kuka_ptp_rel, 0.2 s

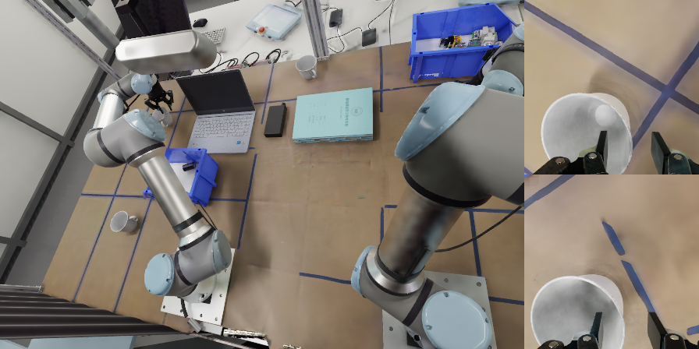R joints 62 -66 101 -125 -77 -1, 616 -481 78, 10 20 -97, -44 -87 -22, 42. L joints -59 -143 -50 -76 103 1, 748 731 81, -10 20 -97, 48 -85 -22, 42. Camera 4 -215 927, 39 37 -84, 15 -93 -34

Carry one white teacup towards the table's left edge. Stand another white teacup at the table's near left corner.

R: PTP_REL {A1 0.03, A2 0.22, A3 -0.03, A4 -0.20, A5 0.00, A6 0.03}
R: GRIP(41.6)
L: PTP_REL {A1 0.05, A2 -0.02, A3 -0.23, A4 0.27, A5 0.00, A6 0.05}
L: GRIP(42.1)
